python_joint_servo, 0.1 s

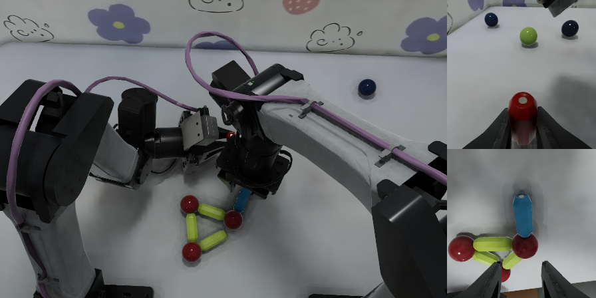R joints 38 104 71 -65 -17 60, 198 -16 80, -29 14 -95, -40 -92 -1, 31. L joints -12 120 32 52 63 33, 304 13 41, 18 -95 -27, -98 -19 -1, 18. Camera 48 1 721, 33 3 -94, 4 -100 -2
right.servo_j([0.656, 1.823, 1.234, -1.136, -0.294, 1.043])
right.gripper.move(0.031)
left.servo_j([-0.208, 2.095, 0.552, 0.916, 1.095, 0.580])
left.gripper.move(0.018)

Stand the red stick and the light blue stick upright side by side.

right.servo_j([0.642, 1.855, 1.227, -1.121, -0.307, 1.003])
left.servo_j([-0.208, 2.095, 0.552, 0.917, 1.095, 0.578])
left.gripper.move(0.000)
